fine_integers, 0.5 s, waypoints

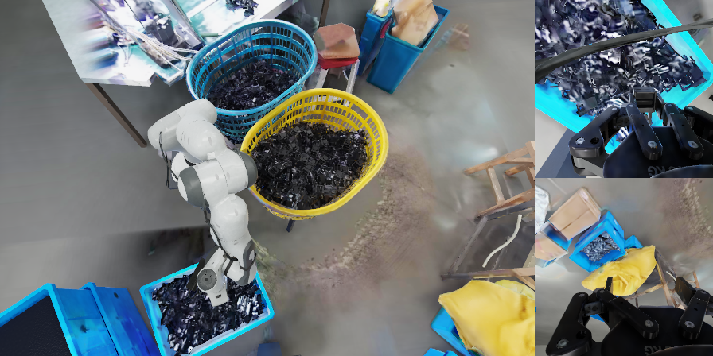R 320 -617 974, 45 -11 -88, 28 96 2, 88. L -106 -41 422, 0 0 -100, 73 69 0, 30. Camera 71 -149 1688, 15 37 -92, 93 -38 0
31996,-61674,97366,3831,26292,-605,8760,-10550,-4116,42167,-12423,-28790,-30,2995

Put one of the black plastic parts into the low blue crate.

31996,-61674,97366,3830,26293,-604,8760,-10908,-4508,30713,-14104,-28009,34,39
